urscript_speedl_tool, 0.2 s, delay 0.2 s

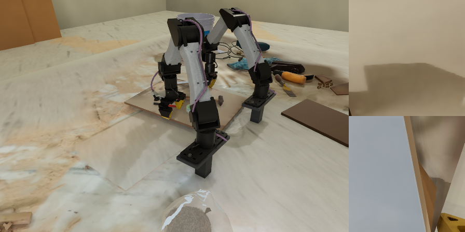R 196 606 1398, -3 97 -24, 45 22 87, 43. L -4 604 1099, 7 99 9, 52 -12 85, 89. Camera 649, 0 49 87, 100 0 0

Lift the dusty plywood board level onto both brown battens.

speedl(in_tool([0.000, 0.022, 0.009, 0.00, -0.01, -0.02]), a=5) # right
rq_move(147) # right
speedl(in_tool([0.003, -0.004, 0.018, -0.05, 0.00, 0.01]), a=5) # left
rq_move(18) # left
